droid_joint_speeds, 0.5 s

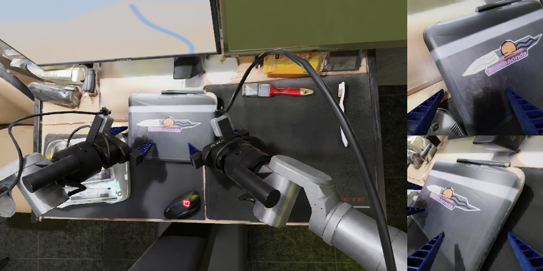R joints -39 -65 76 -105 -31 9 -32, 342 -120 42, 44 60 -67, 45 -79 -42, 103. L joints -23 49 -51 -111 28 45 50, 347 87 34, 44 -43 -79, -45 -86 21, 103. Camera 298 -205 710, 7 14 -99, 1 -99 -14

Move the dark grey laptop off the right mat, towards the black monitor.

[-0.01, 0.01, -0.02, -0.04, -0.01, 0.05, 0.00, 0.00, 0.00, -0.02, -0.03, -0.04, -0.10, 0.04, 0.03, 0.00]
